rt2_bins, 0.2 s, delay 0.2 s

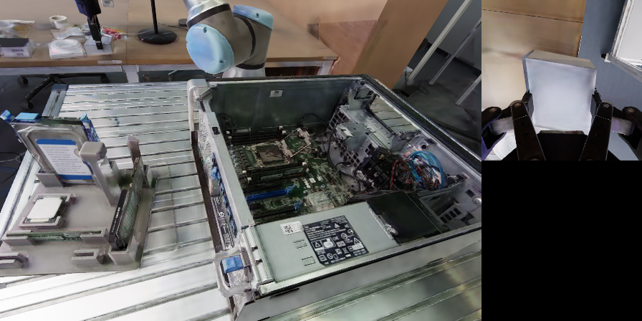R 486 -433 -18, -1 1 -100, -12 99 1, 65. Camera 267 689 418, -28 -63 -72, -95 28 12

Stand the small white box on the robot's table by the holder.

0 128 128 128 128 128 128 182
